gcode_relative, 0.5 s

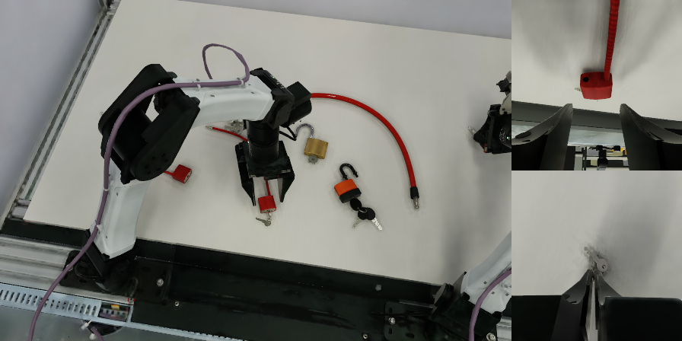R 445 -412 25, 74 27 -62, 32 -95 -4, 2. L 207 43 41, -19 -5 -98, 33 -94 -2, 50. Camera -197 6 867, 48 7 -87, 16 -99 1

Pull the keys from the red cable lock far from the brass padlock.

T1 G91 G1 X-0.9 Y0.8 Z-0.5 A0.0 B0.1 C0.0 S0.0
T2 G91 G1 X0.0 Y0.0 Z0.0 A0.0 B0.0 C0.0 S51.3
